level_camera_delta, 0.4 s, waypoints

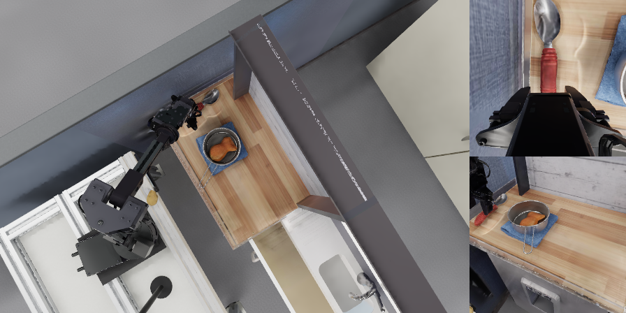R -131 910 189, -9 99 12, 57 15 -81, 41. Camera 956, 0 100 8, 100 0 0

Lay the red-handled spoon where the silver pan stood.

R506528496500501501501
